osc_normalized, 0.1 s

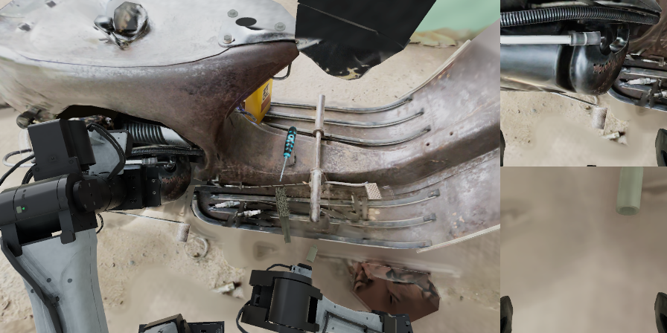R 143 -79 80, 57 -15 -81, -31 -95 -4, 95. L 275 278 571, 50 2 -86, 3 -100 0, 98. Camera 37 52 1068, 48 -1 -88, -4 -100 -1

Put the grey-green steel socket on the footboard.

[0.032, -0.026, -0.069, -0.013, 0.028, -0.010, -0.96, 0.000, 0.000, 0.000, 0.000, 0.000, 0.000, -1.00]
